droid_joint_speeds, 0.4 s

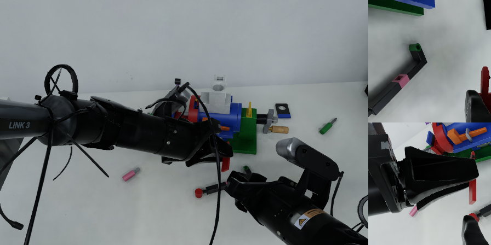R joints 65 87 -24 56 -40 15, 252 -49 136, 78 40 -47, 1 -77 -64, 23. L joints -26 109 -59 -88 39 50, 325 -24 120, 19 -78 -59, -18 -62 77, 15. Camera -12 20 547, 69 4 -72, 0 -100 -5

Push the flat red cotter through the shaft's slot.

[-0.01, -0.01, 0.01, -0.04, 0.00, 0.02, 0.76, -0.01, 0.00, 0.00, -0.01, -0.01, 0.00, 1.00]
